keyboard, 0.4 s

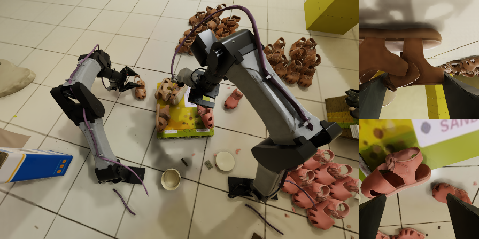R 99 423 254, -18 97 14, 24 -10 97, 85. L -288 552 464, 51 83 20, -22 -11 97, 74. Camera 612, -4 94 34, 100 4 0

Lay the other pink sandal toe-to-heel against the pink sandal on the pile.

R> d43 f3 w8 k8 e27 j7 L> a3 r42 s8 i2 e4 j1 x15
